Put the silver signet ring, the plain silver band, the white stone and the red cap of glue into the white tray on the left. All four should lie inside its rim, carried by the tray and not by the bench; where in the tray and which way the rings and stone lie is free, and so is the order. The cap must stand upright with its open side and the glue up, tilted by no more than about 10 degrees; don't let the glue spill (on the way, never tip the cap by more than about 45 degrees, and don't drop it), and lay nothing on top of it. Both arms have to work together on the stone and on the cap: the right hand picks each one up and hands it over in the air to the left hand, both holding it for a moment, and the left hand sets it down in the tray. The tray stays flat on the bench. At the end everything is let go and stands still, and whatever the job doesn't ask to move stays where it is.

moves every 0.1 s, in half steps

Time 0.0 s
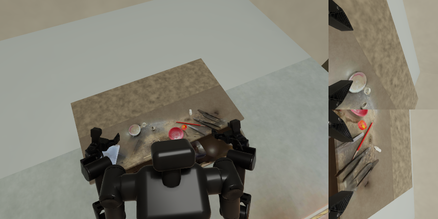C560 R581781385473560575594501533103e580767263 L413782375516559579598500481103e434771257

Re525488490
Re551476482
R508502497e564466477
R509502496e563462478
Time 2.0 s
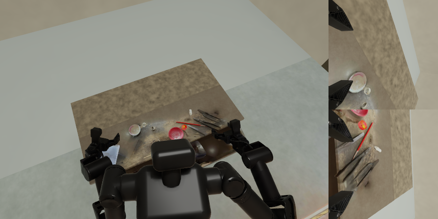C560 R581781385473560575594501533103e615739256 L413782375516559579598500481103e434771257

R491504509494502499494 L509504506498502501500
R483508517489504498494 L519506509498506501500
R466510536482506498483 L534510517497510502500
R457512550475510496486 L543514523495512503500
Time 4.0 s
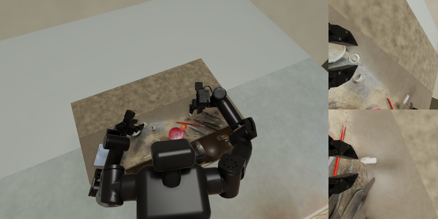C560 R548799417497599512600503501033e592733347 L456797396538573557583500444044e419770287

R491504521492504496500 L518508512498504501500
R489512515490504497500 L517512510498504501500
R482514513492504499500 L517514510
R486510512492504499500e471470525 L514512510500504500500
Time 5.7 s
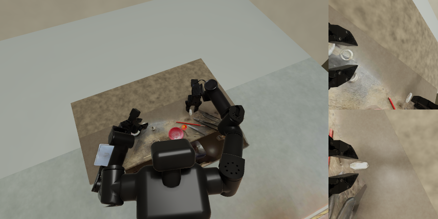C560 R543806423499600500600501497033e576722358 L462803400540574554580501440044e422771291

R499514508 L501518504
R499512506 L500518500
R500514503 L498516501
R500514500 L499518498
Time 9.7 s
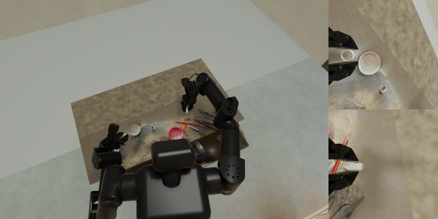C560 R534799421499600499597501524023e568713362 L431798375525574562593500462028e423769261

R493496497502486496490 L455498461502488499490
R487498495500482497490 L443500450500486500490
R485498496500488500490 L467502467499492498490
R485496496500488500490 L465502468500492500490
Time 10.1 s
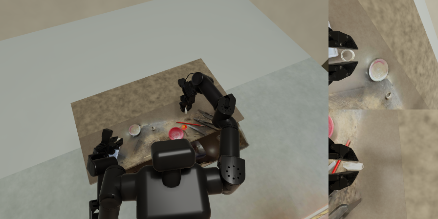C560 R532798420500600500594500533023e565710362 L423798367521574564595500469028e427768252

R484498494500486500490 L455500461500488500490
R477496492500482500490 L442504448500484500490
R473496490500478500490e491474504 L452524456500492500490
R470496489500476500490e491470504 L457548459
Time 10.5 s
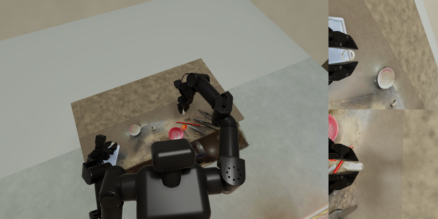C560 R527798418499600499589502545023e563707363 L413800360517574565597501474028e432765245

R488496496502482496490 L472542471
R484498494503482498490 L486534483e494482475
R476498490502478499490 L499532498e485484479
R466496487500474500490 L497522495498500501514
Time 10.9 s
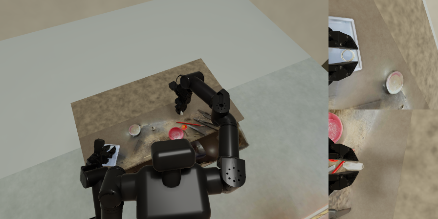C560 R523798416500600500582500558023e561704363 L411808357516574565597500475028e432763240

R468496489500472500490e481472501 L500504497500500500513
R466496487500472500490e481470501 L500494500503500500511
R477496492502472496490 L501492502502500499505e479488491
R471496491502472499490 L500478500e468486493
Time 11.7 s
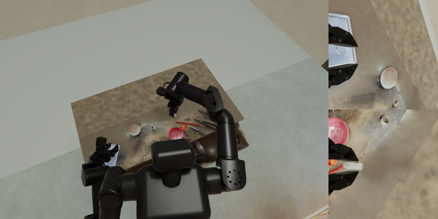C560 R511797412500600500555500583023e556697363 L416800359516574566597500477039e429762241

R483498493500484500490 L552476532510498500508
R481498494500484500490e484484499 L557490536512494499508e527510503
R479498491500482500490e484484499 L575492538514496495506e533508501
R489498495500488497490 L545494522508498497500
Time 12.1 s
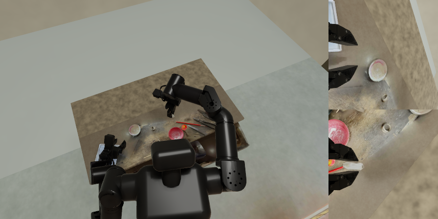C560 R507796410500600500546500589023e554695363 L427798365514569571598501480046e433764242

R489500495500488497490 L547494521508496497511
R483500493500486500490 L553494531512494499511
R479498491500482500490 L574494536514496495509e529504499
R488498496500488500490 L547496521508496497500e503500498
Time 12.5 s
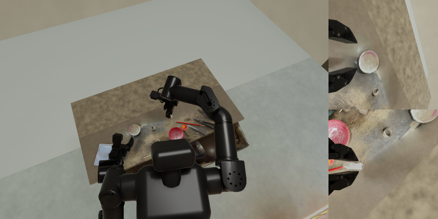C560 R504796409500600500537500593023e552694363 L437798370512564576599501484057e439765242

R487500495500488500490 L545498519508496497511
R484500494500486500490 L554496528512496499510
R479498491500482500490 L572498533512496496508
R488498494500488500490e501508502 L545500519506496498500e495502506
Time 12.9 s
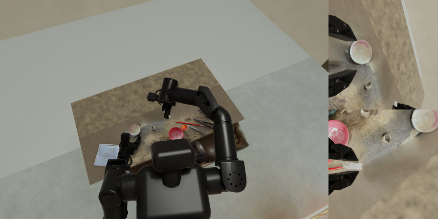C560 R501796408500600500527500596023e550693363 L447798375510559580599501487067e442765242

R488500494500490500490e503512500 L548498523508496497511e487504509
R479502488498486501490 L552494532510496500511
R478502486500482500490 L573496534512496496509
R487500492500488500490 L546492524509496496500
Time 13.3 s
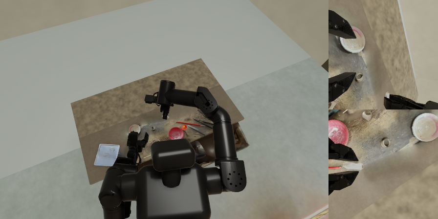C560 R497796406500600500518500598023e550694363 L457798380507554584600501491077e442767244

R488500494500490500490 L547498521508496497507e485508518
R485500496500486500490e498510501 L552494532512494499506e481512525
R479500491500482500490e498512501 L570496537512498499500
R484502487498490501490 L543494523509498499500
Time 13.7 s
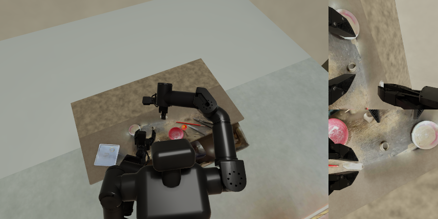C560 R495795406500600501509499600023e549694363 L467798385505549587600501494083e442769248

R489502491498492501490 L544492525508496497500e495512528
R488500494498490501490 L552494532510494498500e495516538
R485500493500488500490 L571492538513496498500
R492500496500492500490e501512502 L544494525509496499500
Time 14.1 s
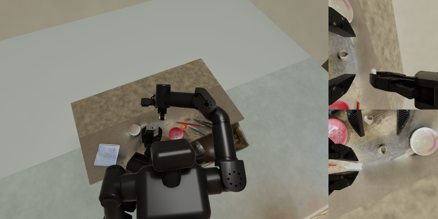C560 R492795405500600501502499600023e549694363 L477798390502543590600500498083e443771254

R496506498e504520502 L548494520e499514537
R498514494 L556494524e497516551
R501516494 L566492527
R502514499 L546490541
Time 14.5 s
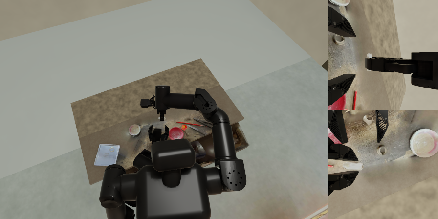C560 R492797404500600500501500600023e549697363 L488799394502543590600500498083e445773262

R503514500 L527492549e502514562
R501512502e503524500 L516492547e489512564
R502510499e503524500 L508490543
R500510493 L504490537
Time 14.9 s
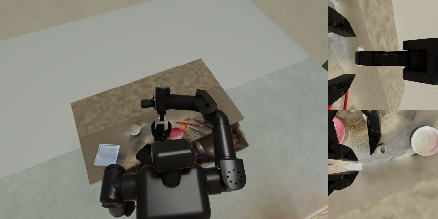C560 R492799405500600500501500600023e549700363 L491799401502543590600500498083e444775272

R500506497 L502492530e482504540
R502504499 L500494524e471502542
R502504499 L494492523
R502504499 L497490520
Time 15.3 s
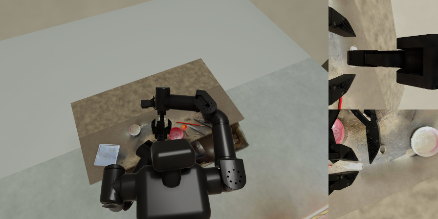C560 R492799404500600500502500600023e550701363 L491799405502543590600500498083e441776278

R500504500e503516500 L500492517
Re503518500 L502494516e474498533
R498506494 L502494516e469498536
L497492517
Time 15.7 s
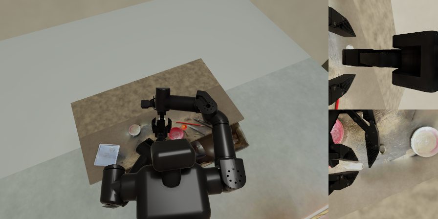C560 R492800404499600500502500600023e550702363 L491799408502543590600500498083e438775282

L498492511
L500494503
L500494503
L500494503
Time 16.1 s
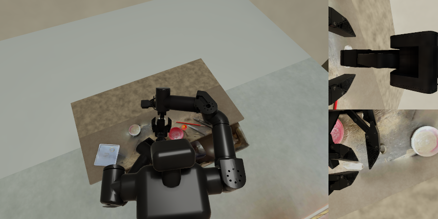C560 R492800404500600500502500600023e550703363 L491799408502542591600500498083e438775283

L500494503
L500494503
L500496503
hold
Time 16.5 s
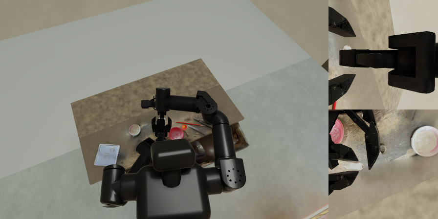C560 R492800404500600500502500600023e550703363 L491799408502542591600500498083e438775283

hold
hold
hold
L503500500500500500484
L504502499500500500484
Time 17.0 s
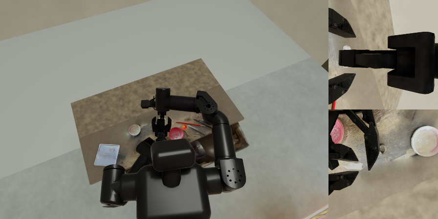C560 R492800404500600500502500600023e550703363 L492798409502542591600500498077e438775283

L503502500500500500460
L502502499500502500460e487498509
L502500499500502500460e487498509
L498500501500500503460
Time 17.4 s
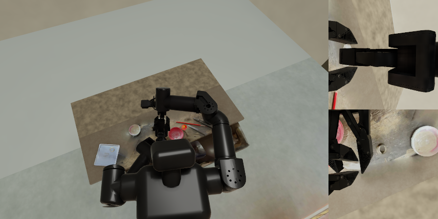C560 R492800405500600500502500600023e550703363 L492798409502542591600499498053e437775284

L498502501500500503460
L498502501500500500460
hold
hold
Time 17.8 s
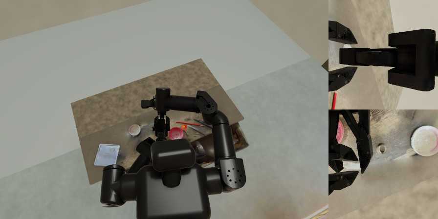C560 R492800405500600500502500600023e550703363 L492798409502542591600499498053e437775284

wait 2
R500498500500500500514
R500498500500500500513
R500488497500500500511
R501476502502500499505 L502496499e482496515
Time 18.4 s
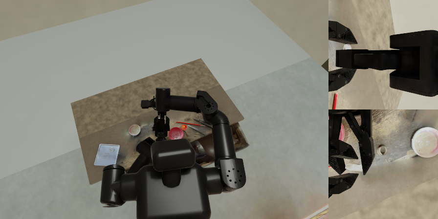C560 R492799404500600499502501600034e551702363 L492799409502543590600500498053e436775285

R498454504 L503496498e477496519
R496438505 L501496502
R497436507
R499440508
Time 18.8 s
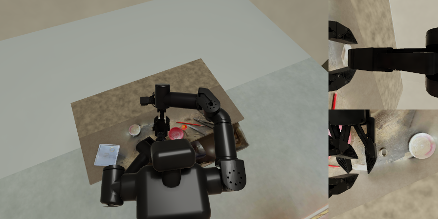C560 R492788404500600499502501600035e551696363 L492798409502542591600500498053e433774286

R499464506 L485502489
R499484506e503502500 L469502477e454492491
R500498503e503510500 L449502465e440488474
R497502500 L437502459
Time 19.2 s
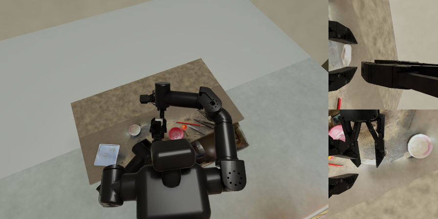C560 R492785404500600500502500600035e552695363 L485798404502542591600499498053e426773283

L438506458
L437506456
L438506453
L433506454
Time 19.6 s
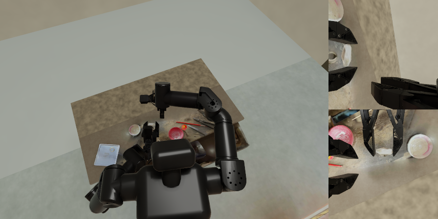C560 R492785404500600500502500600035e552695363 L473798397502541591600499498053e416769274

L454508466e467480457
L454506466e469478456
L447504459
L435506453
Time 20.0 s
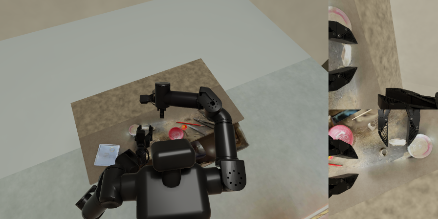C560 R492785404500600500502500600035e552695363 L463798390502541591600499498053e408763265

L455508463
L455508463
L448504461
L435506453e460446450
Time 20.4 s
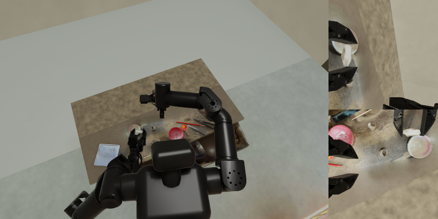C560 R492785404500600500502500600035e552695363 L453797384502541591600499498053e400755258

L455508463e475462461
L454510462
L447504459
L438508453
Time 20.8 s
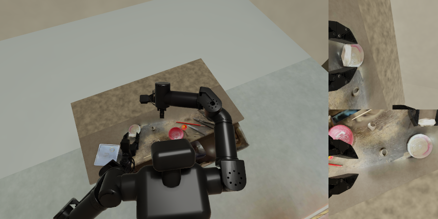C560 R492785404500600500502500600035e552695363 L442797377502541591600499498053e394746251

L456510462
L455510463
L445506460
L435510453e487442460
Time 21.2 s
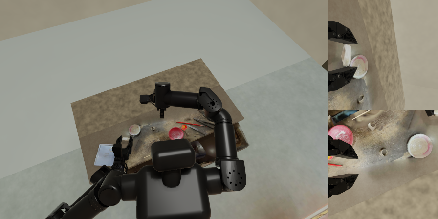C560 R492785404500600500502500600035e552695363 L432797370503541591600500497053e389735246

L455512461e499462467
L452510460
L445504460
L435510453
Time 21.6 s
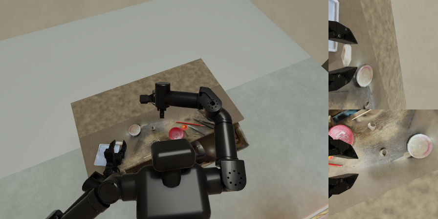C560 R492785404500600500502500600035e552695363 L422797363503541591600500497053e389727239

L453510465
L452510463
L444506461e517472466
L437510456e522474462
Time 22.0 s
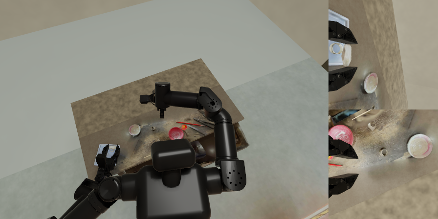C560 R492785404500600500502500600035e552695363 L413798356504542591600500496053e390720234

L450506467
L466518480
L476530487
L483530490
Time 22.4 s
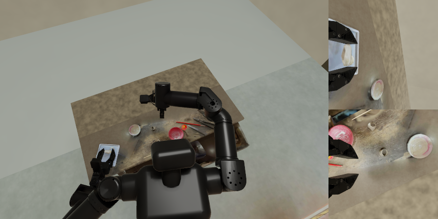C560 R492785404500600500502500600035e552695363 L406803352503543590600500497053e392719231

L488522496
L490516500
L493512500
L493510500
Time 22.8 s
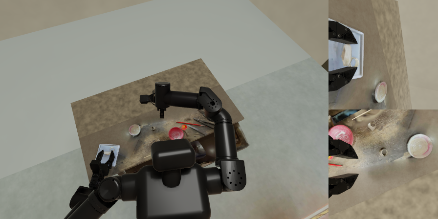C560 R492785404500600500502500600035e552695363 L405806350502543590600500497053e393721231

L494510499
L493508500
L496508501
L494508502
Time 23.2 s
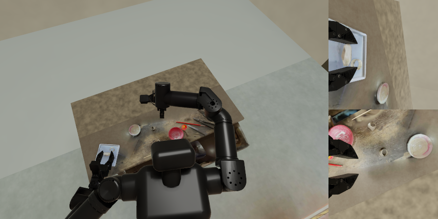C560 R492785404500600500502500600035e552695363 L404808350502543590600500497053e394723231

L497504502
Le507506495
hold
L498496504
